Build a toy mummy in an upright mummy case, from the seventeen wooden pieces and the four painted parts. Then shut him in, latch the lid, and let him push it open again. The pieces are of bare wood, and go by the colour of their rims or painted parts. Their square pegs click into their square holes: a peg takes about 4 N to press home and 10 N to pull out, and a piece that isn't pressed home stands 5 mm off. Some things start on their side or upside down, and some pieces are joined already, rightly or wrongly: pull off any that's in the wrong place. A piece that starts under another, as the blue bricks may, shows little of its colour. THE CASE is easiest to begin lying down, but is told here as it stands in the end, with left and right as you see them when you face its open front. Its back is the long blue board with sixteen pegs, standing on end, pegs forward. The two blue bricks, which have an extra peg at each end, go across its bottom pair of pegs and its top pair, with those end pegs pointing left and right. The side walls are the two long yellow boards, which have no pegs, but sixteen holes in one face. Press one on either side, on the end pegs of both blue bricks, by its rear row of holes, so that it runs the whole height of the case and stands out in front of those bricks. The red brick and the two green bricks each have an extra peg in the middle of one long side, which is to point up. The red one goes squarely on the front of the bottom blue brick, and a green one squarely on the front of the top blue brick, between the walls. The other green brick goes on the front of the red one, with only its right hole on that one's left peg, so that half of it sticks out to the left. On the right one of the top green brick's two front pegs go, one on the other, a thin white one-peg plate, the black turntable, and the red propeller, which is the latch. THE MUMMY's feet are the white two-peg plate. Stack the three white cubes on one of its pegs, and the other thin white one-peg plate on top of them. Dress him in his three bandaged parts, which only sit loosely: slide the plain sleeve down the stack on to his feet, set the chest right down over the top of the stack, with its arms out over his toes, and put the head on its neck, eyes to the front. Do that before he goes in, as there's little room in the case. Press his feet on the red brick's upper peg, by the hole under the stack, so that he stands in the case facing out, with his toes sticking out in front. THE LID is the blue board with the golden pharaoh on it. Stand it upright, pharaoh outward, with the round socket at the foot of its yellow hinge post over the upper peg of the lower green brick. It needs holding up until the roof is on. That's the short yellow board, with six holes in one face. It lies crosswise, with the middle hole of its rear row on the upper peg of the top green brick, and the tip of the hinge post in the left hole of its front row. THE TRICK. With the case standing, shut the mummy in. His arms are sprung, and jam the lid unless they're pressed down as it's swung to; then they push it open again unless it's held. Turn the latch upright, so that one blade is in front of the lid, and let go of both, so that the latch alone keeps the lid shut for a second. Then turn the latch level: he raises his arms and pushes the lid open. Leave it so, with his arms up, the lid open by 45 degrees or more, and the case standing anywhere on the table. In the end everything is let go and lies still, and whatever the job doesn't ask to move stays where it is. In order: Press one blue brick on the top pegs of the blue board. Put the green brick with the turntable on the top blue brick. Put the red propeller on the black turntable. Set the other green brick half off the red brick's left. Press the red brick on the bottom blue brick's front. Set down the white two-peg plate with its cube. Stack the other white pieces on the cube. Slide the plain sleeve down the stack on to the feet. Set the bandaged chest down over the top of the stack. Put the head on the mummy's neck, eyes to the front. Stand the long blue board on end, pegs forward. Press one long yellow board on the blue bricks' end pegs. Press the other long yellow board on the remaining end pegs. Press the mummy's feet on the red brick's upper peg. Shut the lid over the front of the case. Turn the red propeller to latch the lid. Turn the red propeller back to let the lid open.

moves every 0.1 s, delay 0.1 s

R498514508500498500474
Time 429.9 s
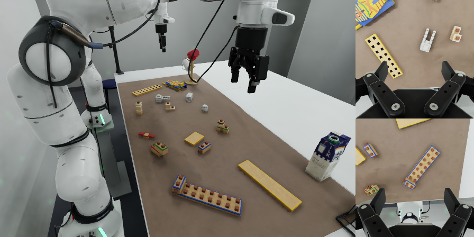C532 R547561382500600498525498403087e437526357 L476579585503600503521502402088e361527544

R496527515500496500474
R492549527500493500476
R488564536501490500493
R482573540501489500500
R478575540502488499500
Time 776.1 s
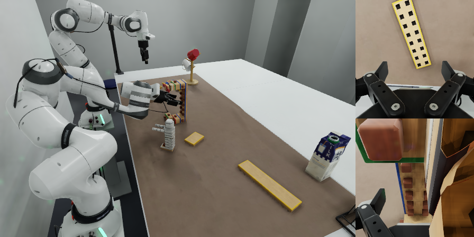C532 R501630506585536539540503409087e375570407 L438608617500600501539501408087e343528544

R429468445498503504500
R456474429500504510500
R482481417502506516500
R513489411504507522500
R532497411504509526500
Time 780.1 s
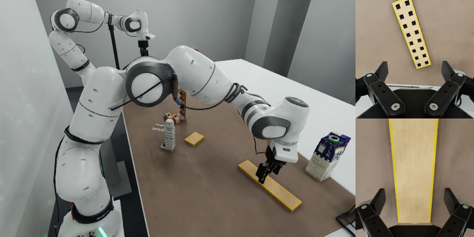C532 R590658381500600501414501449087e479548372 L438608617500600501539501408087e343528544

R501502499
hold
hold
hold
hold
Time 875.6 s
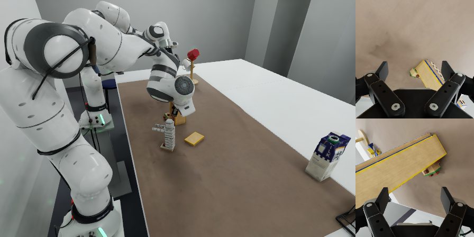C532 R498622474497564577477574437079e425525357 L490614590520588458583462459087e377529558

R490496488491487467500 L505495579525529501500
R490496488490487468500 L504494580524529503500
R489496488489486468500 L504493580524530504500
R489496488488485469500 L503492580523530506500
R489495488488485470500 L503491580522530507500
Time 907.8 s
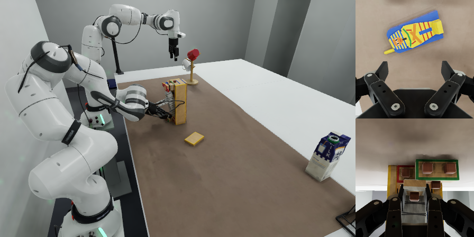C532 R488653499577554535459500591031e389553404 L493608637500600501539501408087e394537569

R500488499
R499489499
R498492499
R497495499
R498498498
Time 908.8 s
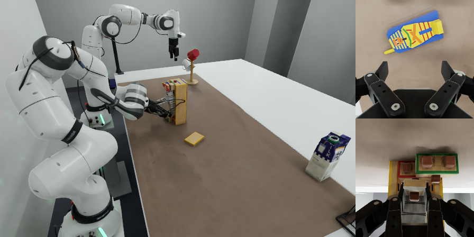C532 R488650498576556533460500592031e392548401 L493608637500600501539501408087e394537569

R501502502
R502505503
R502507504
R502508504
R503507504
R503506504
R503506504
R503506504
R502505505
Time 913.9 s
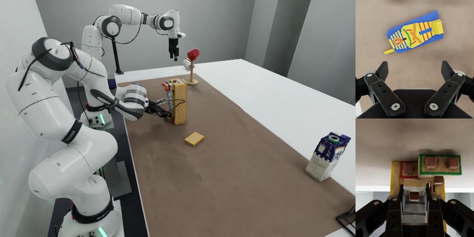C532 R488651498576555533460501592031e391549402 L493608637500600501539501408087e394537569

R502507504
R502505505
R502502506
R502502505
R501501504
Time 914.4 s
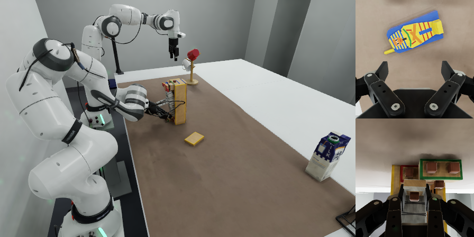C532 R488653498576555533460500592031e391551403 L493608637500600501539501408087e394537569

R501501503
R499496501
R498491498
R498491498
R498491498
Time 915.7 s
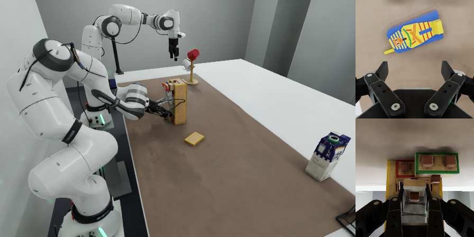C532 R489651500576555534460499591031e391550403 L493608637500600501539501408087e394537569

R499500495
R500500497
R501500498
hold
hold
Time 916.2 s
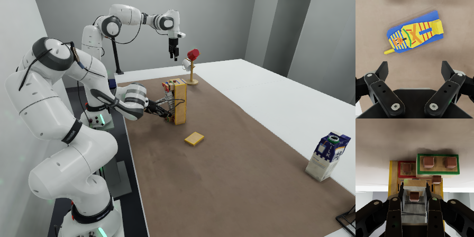C532 R488651499576555533460500591031e391549402 L493608637500600501539501408087e394537569

hold
R501503500
R501506501
R501509501
R501509502
R501509502
R501509502
R501509502
R501509502
R501509503
R501508503
R501506503
R501502504
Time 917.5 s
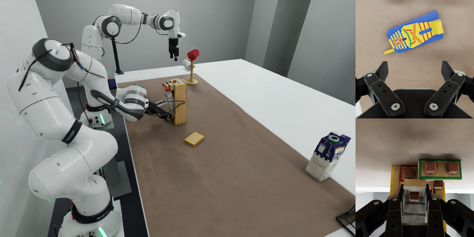C532 R488653498576556533460501592031e391550403 L493608637500600501539501408087e394537569

R501500504
R501500504
R501500504
R501495504
R500491503
R500491502
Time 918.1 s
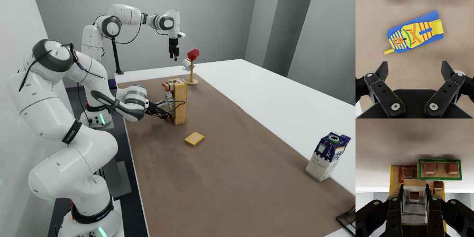C532 R489653498577555533460500592031e390551404 L493608637500600501539501408087e394537569

R499492502
R499492501
R499492500
R499493500
R499493500
R499493500
R499494499
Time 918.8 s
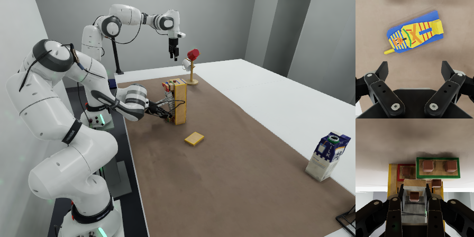C532 R489652499577555534460500592031e390551404 L493608637500600501539501408087e394537569

R499495498
R498496497
R498497497
R497499497
R498501497
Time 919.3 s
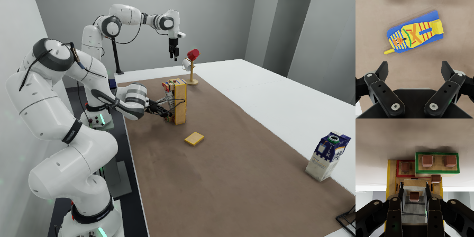C532 R489651500576555534459500591031e391550403 L493608637500600501539501408087e394537569

R499500497
R500500498
hold
R501503499
R501506499
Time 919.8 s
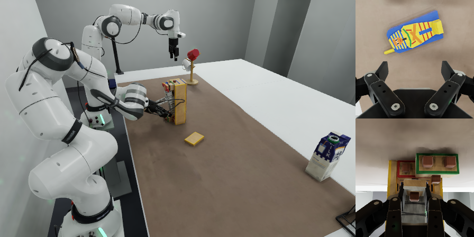C532 R488651499576555533460500592031e391550402 L493608637500600501539501408087e394537569

R501509499
R501509499
R501509500
R501509500
R501508501
R501508501
R501508501
R501508501
R501507502
R502506502
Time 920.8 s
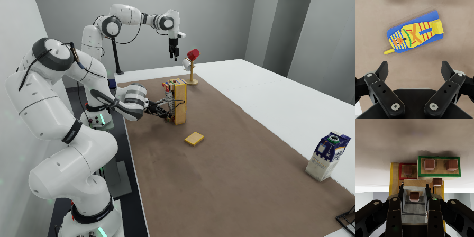C532 R488652498576556533460501592031e391550402 L493608637500600501539501408087e394537569

R502504503
R502501503
R501500503
R501500503
R501500503
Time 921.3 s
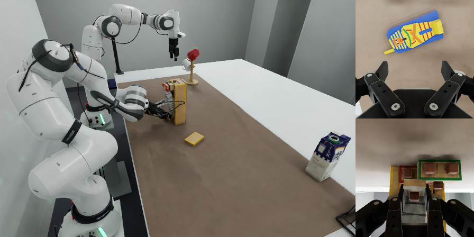C532 R488653498577555533460500592031e390551403 L493608637500600501539501408087e394537569

R501495502
R501491502
R501491502
R500491502
R500491502
R500491502
R500491502
R500491502
R499492501
R499494500
R498496498
R497498498
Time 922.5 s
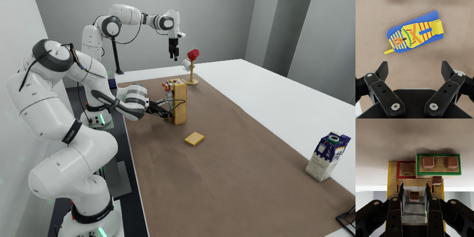C532 R489651499577555534460500592031e390551403 L493608637500600501539501408087e394537569

R497499497
R498500497
R499500496
R499500497
R499500497
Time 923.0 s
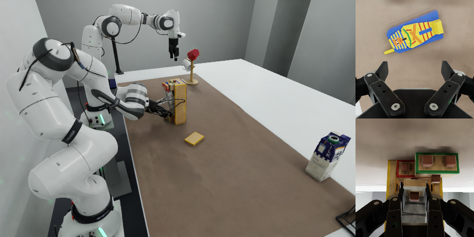C532 R489651499576555534459500591031e391550403 L493608637500600501539501408087e394537569

R500503498
R500506498
R500509499
R500509499
R500509500
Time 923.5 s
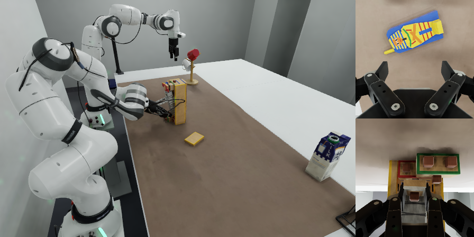C532 R488651499576555533460500592031e391550402 L493608637500600501539501408087e394537569

R500509500
R500508500
R500508501
R500508501
R501507501
R502506501
R503504502
R503503502
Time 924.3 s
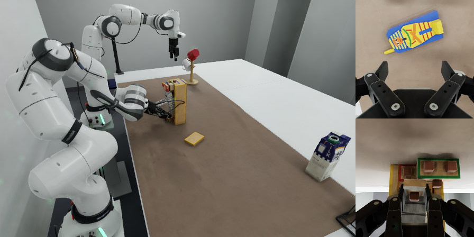C532 R488653498576556533460500592031e391550403 L493608637500600501539501408087e394537569

R502501503
R502500503
R501500503
R501500502
R501496502
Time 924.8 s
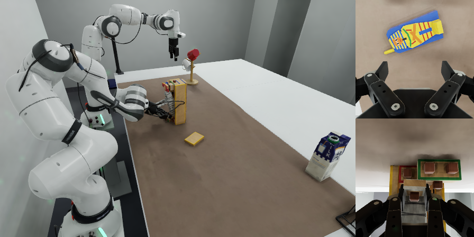C532 R488653498577555533460500592031e390551404 L493608637500600501539501408087e394537569

R501491502
R500491501
R500492501
R499492501
R499492501
R499492501
R499492501
R499492501
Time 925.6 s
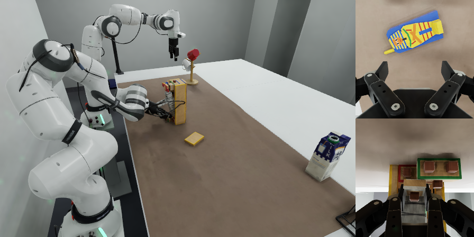C532 R489653499576555533460500592031e390551404 L493608637500600501539501408087e394537569

R499493500
R498495499
R497497498
R497498497
R498499497
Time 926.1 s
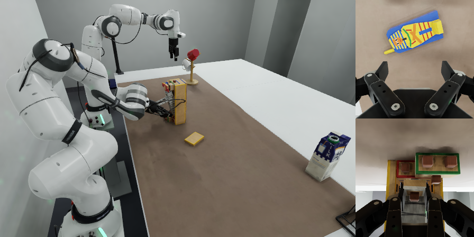C532 R489651500576555534459500591031e391551403 L493608637500600501539501408087e394537569

R499500496
R500500496
R500500497
R500503498
R500506498
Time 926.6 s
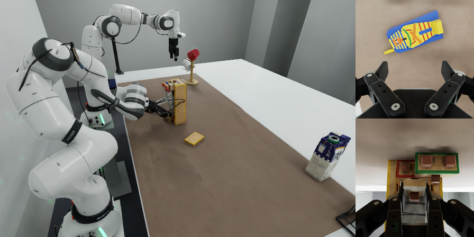C532 R488651499576555534460500591031e391550403 L493608637500600501539501408087e394537569

R500509499
R500510499
R500509499
R500509500
R500508500
R500508501
R500508501
R500508501
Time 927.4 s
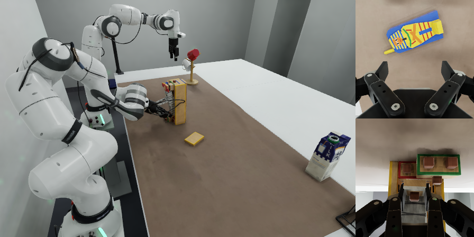C532 R488651499576555533460501592031e391550403 L493608637500600501539501408087e394537569

R501507501
R502505502
R503503502
R503501502
R502500503
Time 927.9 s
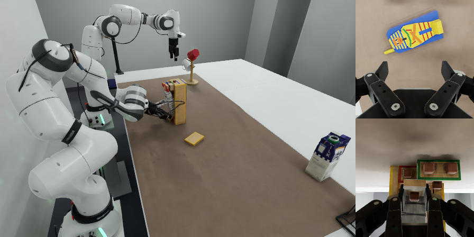C532 R488653498577555533460500592031e390551403 L493608637500600501539501408087e394537569

R502500502
R502500502
R502496503
R502491503
R502491503
R502491503
R501491503
R500492503
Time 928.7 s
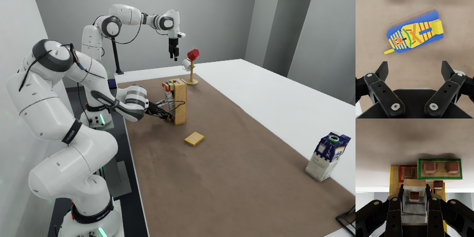C532 R489653498577555533461500592031e390551403 L493608637500600501539501408087e394537569

R499493502
R499495501
R498497499
R497498499
R497499498
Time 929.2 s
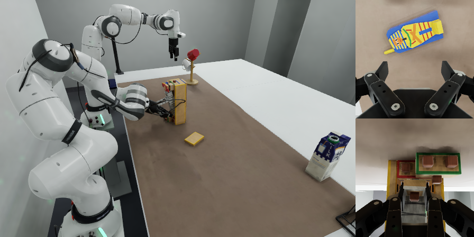C532 R489651499577554534460500592031e390551403 L493608637500600501539501408087e394537569

R497499498
R498500498
R499500497
R499501497
R500501497
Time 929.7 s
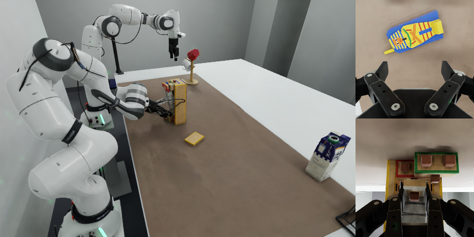C532 R489651500576555534459500591031e391550403 L493608637500600501539501408087e394537569

R500503497
R500506497
R500509497
R500509498
R500509499
R500508499
R500507500
R500507500
R500507500
R500506500
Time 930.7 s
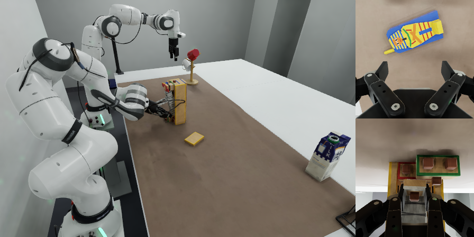C532 R488652499576556533459501591031e391550403 L493608637500600501539501408087e394537569

R502505501
R503503501
R503502502
R502501502
R501501503
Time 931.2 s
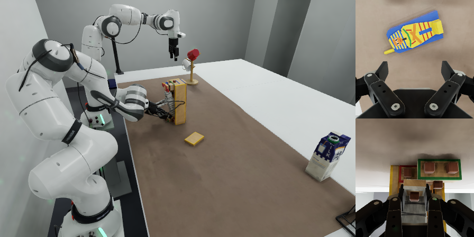C532 R488653498577555533460500592031e390551403 L493608637500600501539501408087e394537569

R501501502
R501501502
R501496503
R501491503
R501491503
R501491503
R501491503
R501492503
R500493503
R499495501
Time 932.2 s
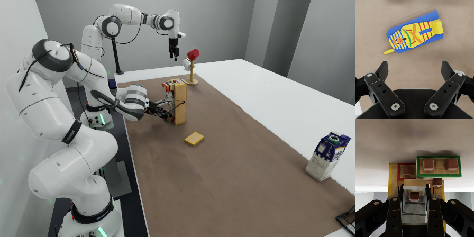C532 R489652499577555533460500592031e390551403 L493608637500600501539501408087e394537569

R499497500
R498498499
R498499498
R498500498
R499500498
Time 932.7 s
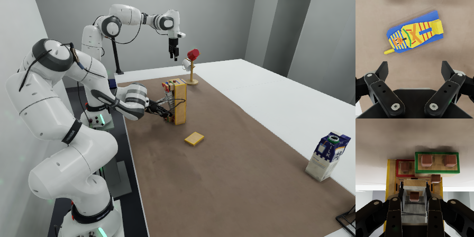C532 R489651500577555534459500591031e391551403 L493608637500600501539501408087e394537569

R499501497
R499501497
R500504498
R500507498
R500510498
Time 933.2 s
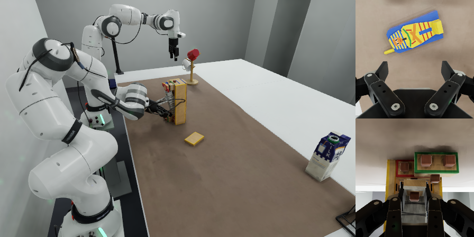C532 R489651500576555534459500591031e391550403 L493608637500600501539501408087e394537569

R500510498
R501509499
R501509499
R501508499
R501508499
R501508499
R502507499
R502506500
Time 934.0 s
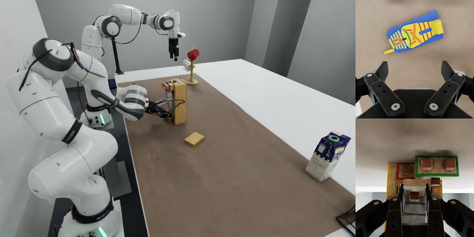C532 R488652499576556533459501591031e391550403 L493608637500600501539501408087e394537569

R503504501
R502502502
R501501502
R501501502
R501501502
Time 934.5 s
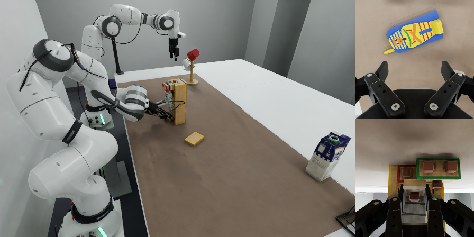C532 R488653499576555533460500592031e390551404 L493608637500600501539501408087e394537569

R501496501
R501491501
R501491501
R501492501
R501492501
R501492501
R501492501
R501491501
R501492501
R501492501
R498494501
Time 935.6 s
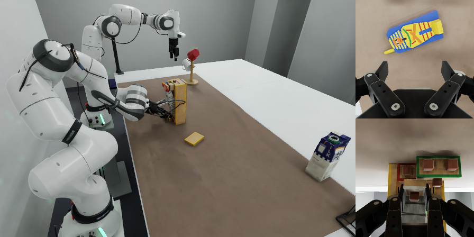C532 R489652499577555533461500592031e390551404 L493608637500600501539501408087e394537569

R496497500
R495499499
R496499499
R498500498
R499500497
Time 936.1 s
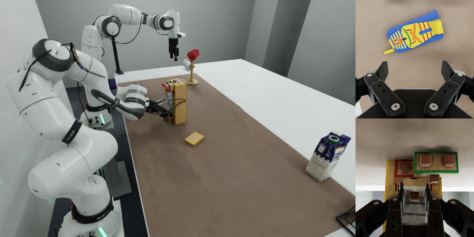C532 R489651500576555534459500591031e391551403 L493608637500600501539501408087e394537569

R500501497
R500501497
R501500497
R501503498
R501506499
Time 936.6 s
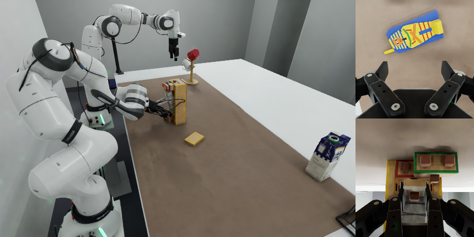C532 R489651499576555534460500591031e391550403 L493608637500600501539501408087e394537569

R500509499
R500510500
R500509500
R500509500
R501508501
R501508501
R501508501
R501507501
R502506501
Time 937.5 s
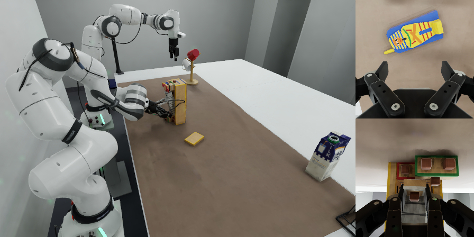C532 R488652499576556533460501591031e391550403 L493608637500600501539501408087e394537569

R503504502
R503503502
R502501503
R502501503
R501501502
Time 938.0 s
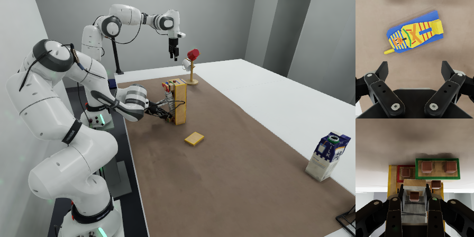C532 R489653499577555533460500592031e390551404 L493608637500600501539501408087e394537569

R501496502
R501492502
R501492502
R501492502
R501492502
R501492502
R501492502
R501492501
R499495501
R497498500
R495500499
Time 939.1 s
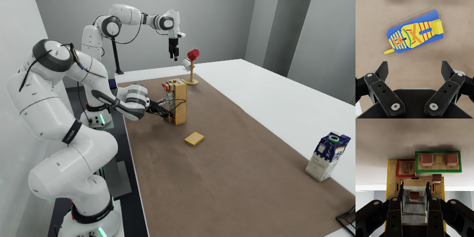C532 R490651499577554533460500592031e390551404 L493608637500600501539501408087e394537569

R496500498
R496501498
R497504498
R498507497
R499509497
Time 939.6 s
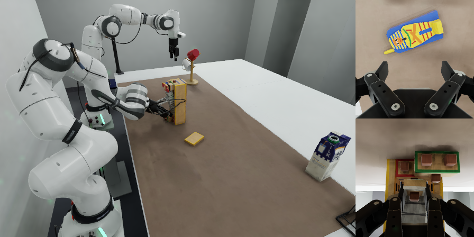C532 R489651500576555534459500591031e391551403 L493608637500600501539501408087e394537569

R499510497
R499509497
R501508497
R501508496
R502508496
R502508496
R502507497
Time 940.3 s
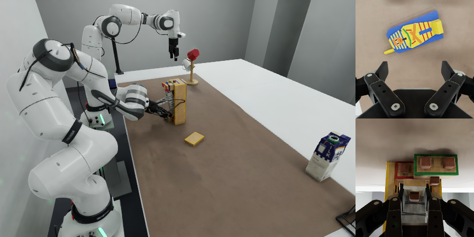C532 R488652499576556534459500591031e391551403 L493608637500600501539501408087e394537569

R502505499
R502503500
R503502501
R503501501
R503501501
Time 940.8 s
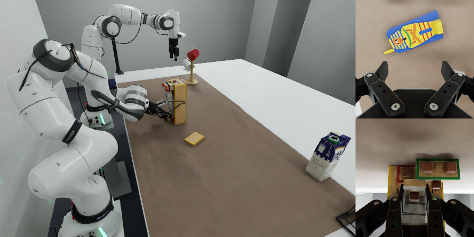C532 R488653499576556533460500592031e390551404 L493608637500600501539501408087e394537569

R503501501
R503501501
R503501501
R502496500
R502491500
